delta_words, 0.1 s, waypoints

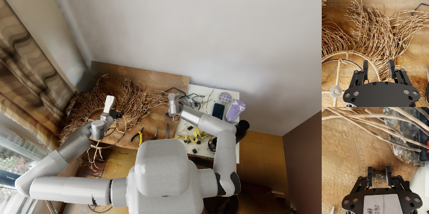R 67 1207 630, -3 95 31, 100 1 7, 24. L -259 986 547, 16 62 77, 98 0 -21, 39. Camera 1224, 0 86 50, 100 0 0

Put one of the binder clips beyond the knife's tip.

R right 1 cw 1 open 32 L down 1 tipaway 0 open 1
